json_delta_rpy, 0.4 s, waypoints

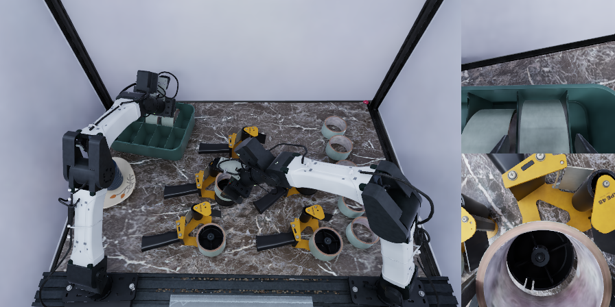R 291 39 95, 20 59 -79, 93 -36 -4, 87. L 607 280 113, 65 -13 -75, -20 -98 0, 56. Camera -121 12 860, 57 3 -82, 2 -100 -2

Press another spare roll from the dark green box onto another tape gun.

{"right": {"position": {"x": 1.4, "y": 9.4, "z": -31.0}, "rotation": {"roll": -5.6, "pitch": 2.8, "yaw": -0.4}, "grip": 0.72}, "left": {"position": {"x": -2.2, "y": -0.1, "z": -21.3}, "rotation": {"roll": 0.0, "pitch": 0.5, "yaw": 0.0}, "grip": 0.59}}
